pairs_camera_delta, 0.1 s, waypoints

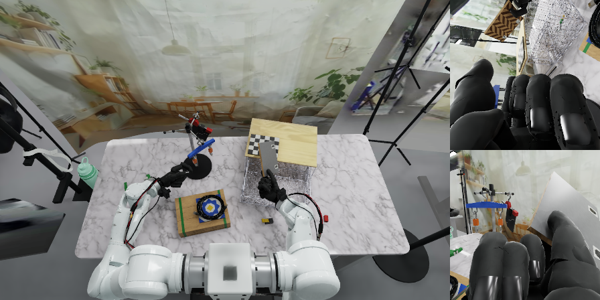R 185 94 1158, 2 -98 18, 75 -10 -65, 5, tips 11 -133 188, 20 -139 178, 11 -119 114, 15 -111 103, 21 -115 96. L -157 101 1156, 95 -20 -23, 19 -19 96, 31, tips -32 136 201, -22 165 201, -11 118 119, -7 115 105, 2 117 92. Camera 1290, -3 -56 -83

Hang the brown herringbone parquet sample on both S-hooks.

R: position x=-32 y=+3 z=-10 rotation rx=+2.9 ry=-8.6 rz=+0.7 grip=-5 thumb thumb_x=+0 thumb_y=-1 thumb_z=+0 index index_x=+0 index_y=+0 index_z=+0 | L: position x=+28 y=-2 z=+7 rotation rx=-5.2 ry=+7.5 rz=-0.6 grip=-1 thumb thumb_x=+0 thumb_y=+0 thumb_z=+0 index index_x=+0 index_y=+0 index_z=+0
